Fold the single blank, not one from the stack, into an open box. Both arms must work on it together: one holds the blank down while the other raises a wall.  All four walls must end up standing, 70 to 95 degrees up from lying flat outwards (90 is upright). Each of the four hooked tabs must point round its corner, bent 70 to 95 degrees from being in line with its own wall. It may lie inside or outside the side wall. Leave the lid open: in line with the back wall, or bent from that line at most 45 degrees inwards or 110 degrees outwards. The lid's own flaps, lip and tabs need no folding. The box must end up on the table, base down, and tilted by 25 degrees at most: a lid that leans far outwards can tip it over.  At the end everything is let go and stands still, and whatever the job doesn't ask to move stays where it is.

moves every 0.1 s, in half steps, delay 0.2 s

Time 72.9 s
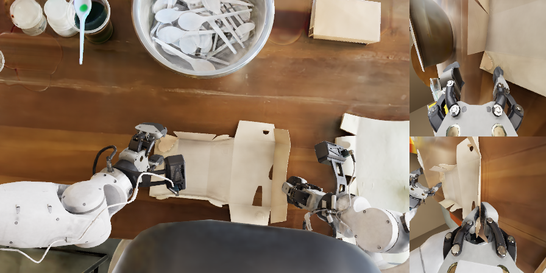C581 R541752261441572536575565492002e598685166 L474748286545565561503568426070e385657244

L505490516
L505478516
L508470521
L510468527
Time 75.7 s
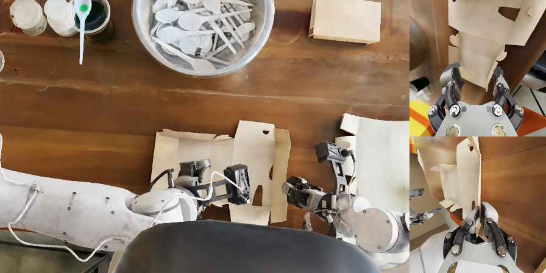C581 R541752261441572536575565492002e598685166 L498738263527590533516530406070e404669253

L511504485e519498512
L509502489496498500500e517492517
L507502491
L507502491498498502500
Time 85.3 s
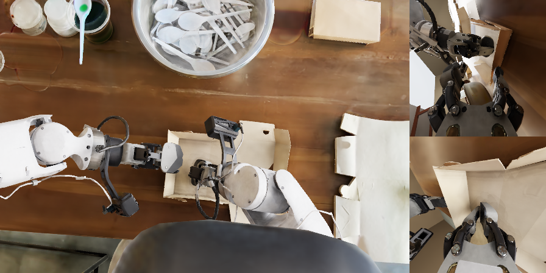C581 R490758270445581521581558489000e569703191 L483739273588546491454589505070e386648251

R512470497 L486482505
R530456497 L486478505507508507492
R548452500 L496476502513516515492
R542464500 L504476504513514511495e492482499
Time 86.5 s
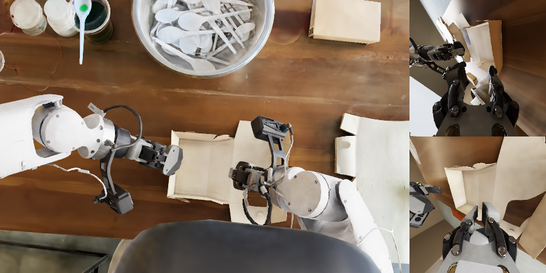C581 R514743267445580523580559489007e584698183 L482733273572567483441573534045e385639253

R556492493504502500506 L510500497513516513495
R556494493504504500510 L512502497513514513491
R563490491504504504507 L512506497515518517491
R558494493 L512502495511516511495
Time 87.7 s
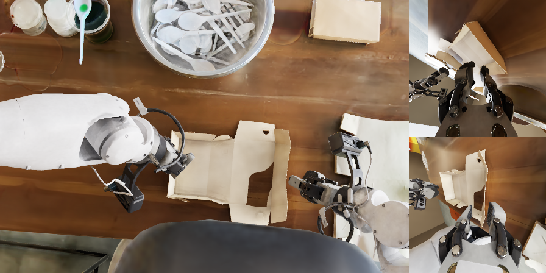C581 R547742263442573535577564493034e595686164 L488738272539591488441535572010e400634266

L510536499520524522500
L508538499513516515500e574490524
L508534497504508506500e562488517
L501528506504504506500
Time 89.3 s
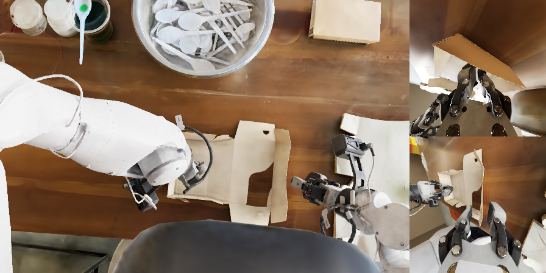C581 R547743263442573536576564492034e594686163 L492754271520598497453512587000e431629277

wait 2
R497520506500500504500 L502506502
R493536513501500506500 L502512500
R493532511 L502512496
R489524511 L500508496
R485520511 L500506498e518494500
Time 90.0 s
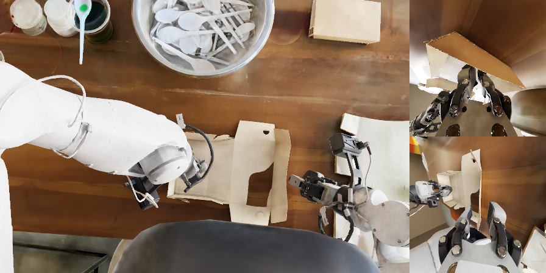C581 R547746264440572536575566493034e593687165 L492755272520598498452511587000e432629277

R485518507 L500506498e520494500
R489516507 L498504502
R490514505 L500504500
R494508504
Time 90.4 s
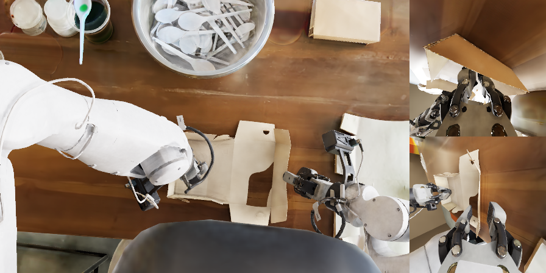C581 R544750266440572536575566493034e591690167 L492756271520598498452512587000e435629277

R494508504500500502491 L500504498
R492510505500500502491 L500506498
R494508502500500500494 L500506496
R496504500500500500472 L500504496
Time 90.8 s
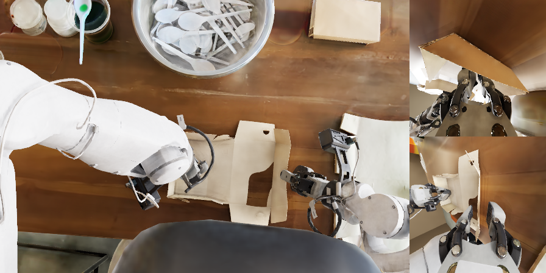C581 R543752267440571536574566493029e590691168 L492756272520598498452511587000e435629277

R498502500500500500473 L500504498e512496501
R500502500500500500487 L500506498e512498501
L498506500
hold
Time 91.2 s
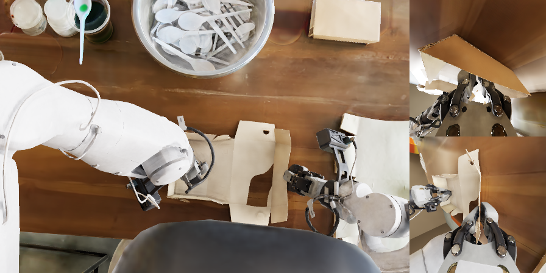C581 R542753267440571536574566493002e590691169 L493757271520598498452512587000e436629277

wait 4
R500496500
R500492500
R498472500
R496456500
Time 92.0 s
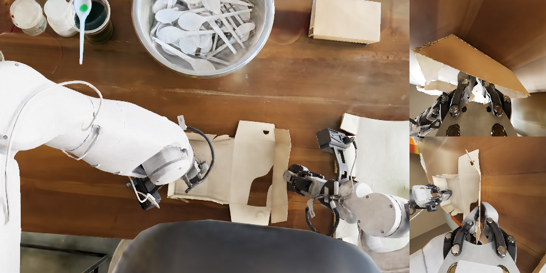C581 R542752268440571536574566493002e590691169 L493757271520598498452512587000e437629277

R488440501
R480430502
R484450501
R476452502
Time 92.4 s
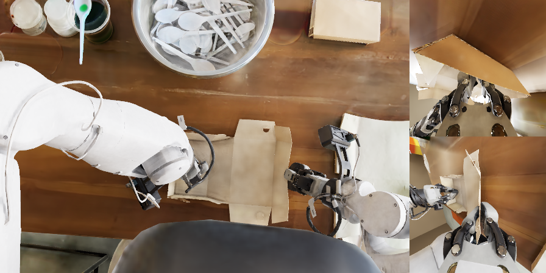C581 R541743268440572536575566493002e591690168 L493757271520598498452512587000e437629277

R468442503
R466444503
R460450503
R450448504
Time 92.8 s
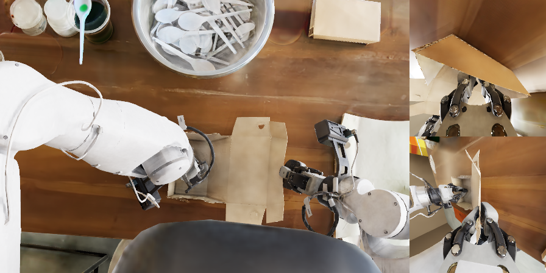C581 R536733268440572536575566493002e592690170 L493757271520598498452512587000e437629277

R452454504
R450462504
R450468504
R454472504
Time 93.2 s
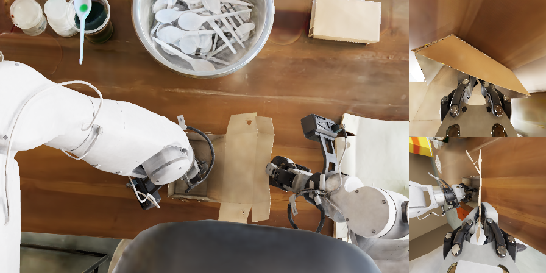C581 R529725269440572536575566493002e591692173 L493757271520598498452512587000e437629277

R462480503
R468486503
R474488502
R480492502
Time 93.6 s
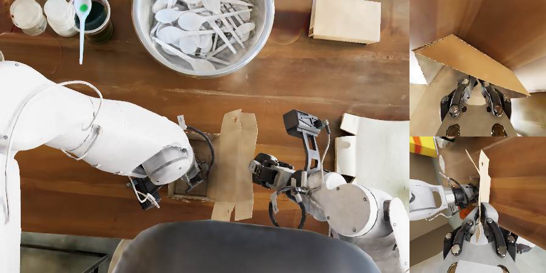C581 R519719270440571536575566493002e589695178 L493757272520598498452512587000e437629277

R484494501
R486494501
R486494501
R486494501
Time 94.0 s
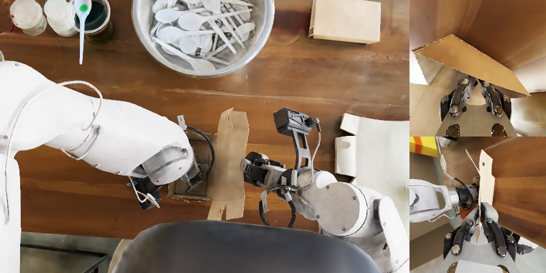C581 R515718270440571536575566493002e587696181 L493757272520598498452512587000e437629277

R488494501
R492496501
R492496501
R494496501
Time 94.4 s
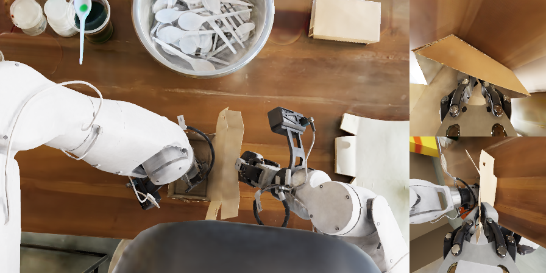C581 R513717270440571536575566493002e587697182 L493757272520598498452512587000e437629277

R498496500
hold
hold
hold
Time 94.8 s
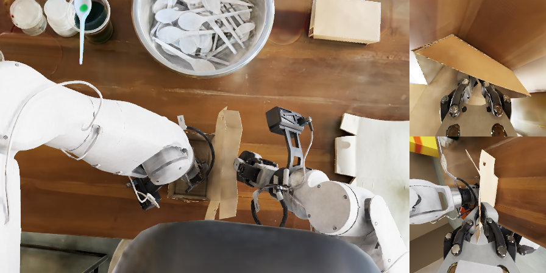C581 R512717270440572536575566493002e586697183 L493757272520598498452512587000e437629277

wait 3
R498498500500500502528
R498498500500500502528
R500502500500500500520
R500502498500500500505
hold
hold
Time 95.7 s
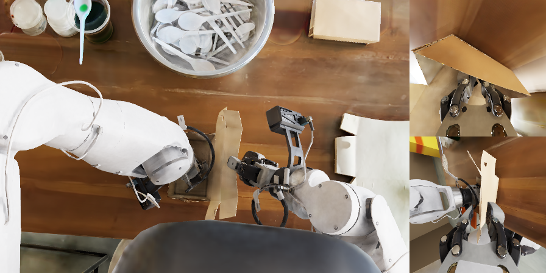C581 R512716271439571536574567493028e586697183 L493757271520598498452512587000e437629277

hold
R506496501498500500506 L498492496
R512490503498500500506 L496482498
R527480506500500498510 L490456501
R537474505502500498507 L486434503
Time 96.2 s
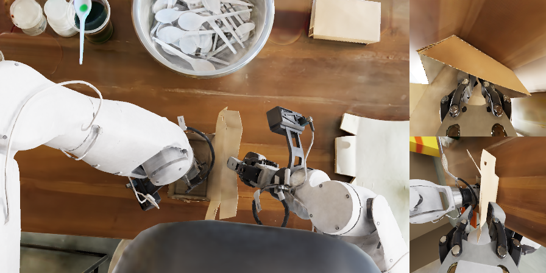C581 R513716270439571535574567493033e587697183 L492757271520598498453512587000e436628277

R531478505 L490444505
R541490509500500500519 L482448505
R555496513500500500519 L470442503
R564500519500502500511e538478497 L464440507
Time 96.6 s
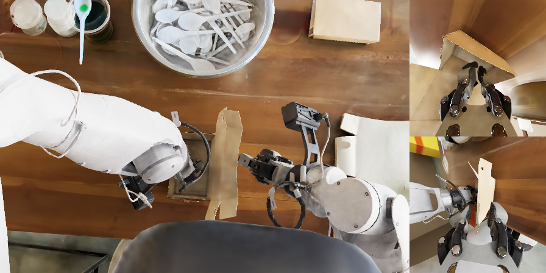C581 R519712271439571535574567494044e590695184 L490746271520598498453512587000e432619276

R561502515498502500526e544474498 L453454508502500500524
R568504518500502498524 L439466509502500500524
R568502518500502498514 L430470506500500500517
R545504510 L456480506
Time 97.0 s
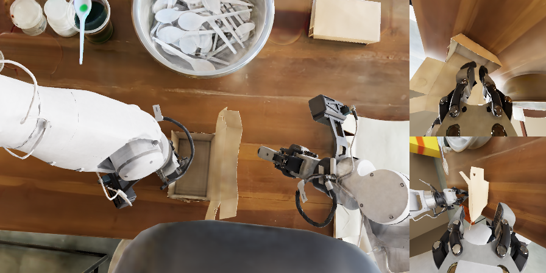C581 R529711274439571535574567493069e596692183 L483737272520598498453511587006e425610274

R537502509500500498525e532476501 L454488506500498500537
R539502509498500500525e538470501 L438490505500500500536
R549504512500502498515 L426488508500498502523e476464478
R533502507 L452492506500498500505e499468486
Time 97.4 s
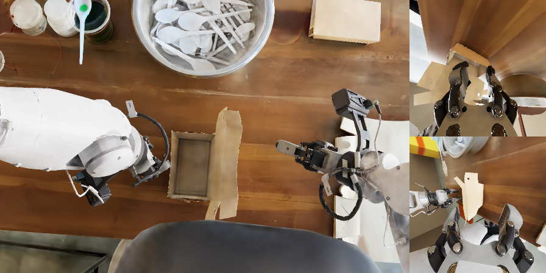C581 R540711277439571535574567493099e601688183 L470733273520598498453512588046e416604270

R520502502498500500513 L456494508502500502537
R512502501498500500512e522480502 L454494504500500502537
R512500503500500500507e526478502 L454494504500498500523
R512504499 L464494505500500500505e505478492
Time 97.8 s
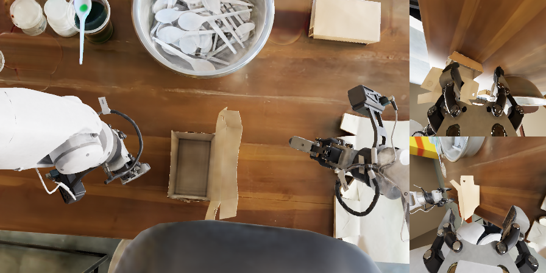C581 R545711278439571536574567493112e604686182 L461732274520598498453511588072e413599267

R510502501 L472494504e520476496
R506500501 L480496504
L484498503502498500524
Re512488501 L486498503502500500524e518486500
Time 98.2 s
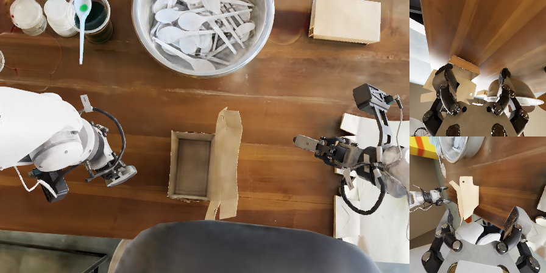C581 R547711279439571536574567493118e607683183 L453731275520598497453512587095e413596265

Re514486501 L486498501500500500514e526484502
R502504498 L484496501
L484496503
L486496503
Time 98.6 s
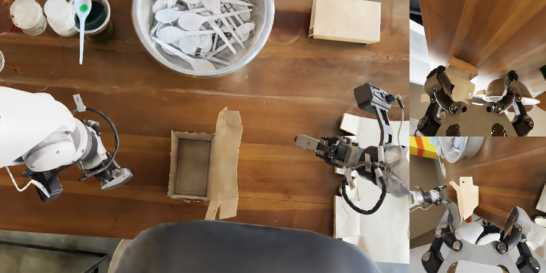C581 R548711279439571536574567493118e609682183 L450731275520598498453511587119e416594265

L490498503e524490502
L496498502e526492504
L496500502
hold
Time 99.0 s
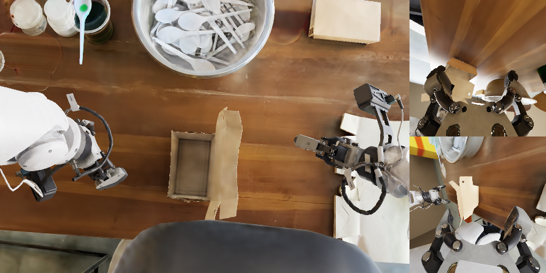C581 R548711279439571536574567493118e609682183 L448731275520598498453512587119e417593265

hold
hold
hold
hold
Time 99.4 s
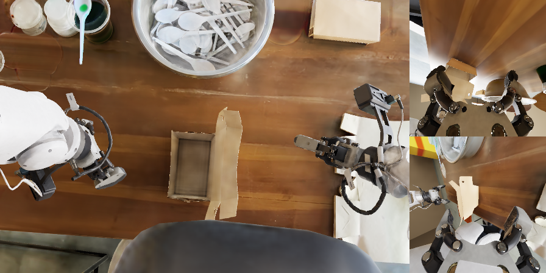C581 R548711279439571536574567493118e609681183 L447731276520598498453511587119e419592265

hold
hold
hold
hold
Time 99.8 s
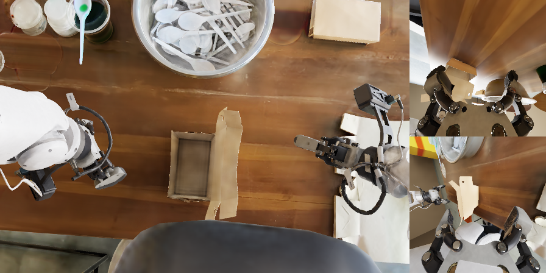C581 R548711279439571536574567493118e609681183 L447731276520598498453511587119e419592265

hold
hold
hold
hold
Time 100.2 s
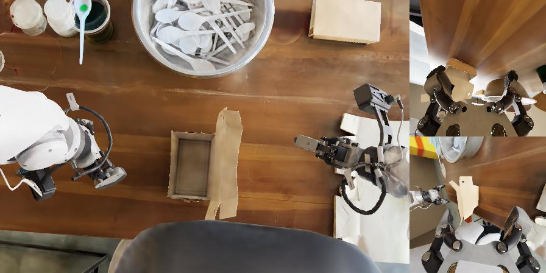C581 R548712279439571536574567493118e609681183 L447731276520598498453511587119e419592265

done
